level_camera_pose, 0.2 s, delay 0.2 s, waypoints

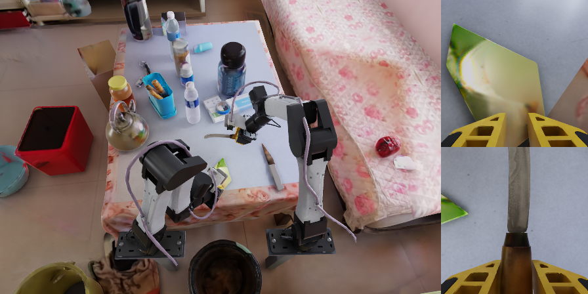R 85 838 568, -50 87 3, 5 -1 100, 21. L 5 890 379, 51 64 57, 74 0 -67, 15. Camera 907, 2 85 53, 100 -2 0
R521710392450587503505499600021 L501723345551564557574500433015

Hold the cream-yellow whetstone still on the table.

R522718397453588506515502599000 L500725343549568555574500433014
